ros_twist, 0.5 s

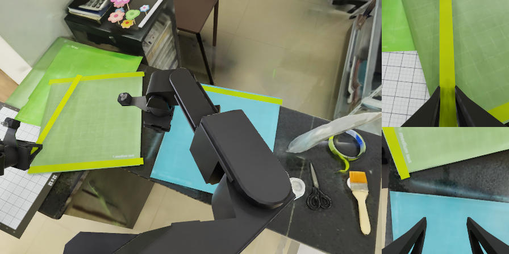R 461 -260 105, 2 18 -98, 99 -11 0, 54. L 398 126 44, 60 -12 -79, -23 -97 -3, 18. Camera 148 -394 721, 44 7 -90, 5 -100 -5

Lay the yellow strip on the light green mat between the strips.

right_twist: {linear: {x: 0.002, y: 0.001, z: 0.000}, angular: {x: 0.00, y: 0.00, z: 0.00}}
right_gripper: {position: 0.055}
left_twist: {linear: {x: -0.014, y: 0.021, z: -0.012}, angular: {x: 0.02, y: 0.00, z: 0.52}}
left_gripper: {position: 0.005}
